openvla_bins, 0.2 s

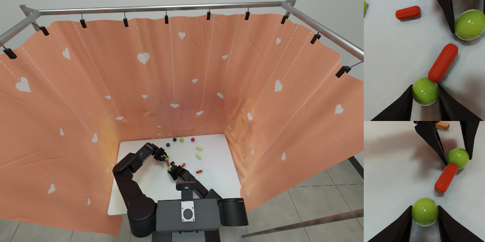R -93 393 1258, -67 2 74, 63 -51 58, 33. L -131 314 1320, 63 58 52, -58 79 -19, 33. Camera 1252, -1 -63 -78

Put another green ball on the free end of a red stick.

129 125 127 127 128 129 59 128 128 128 128 128 128 66
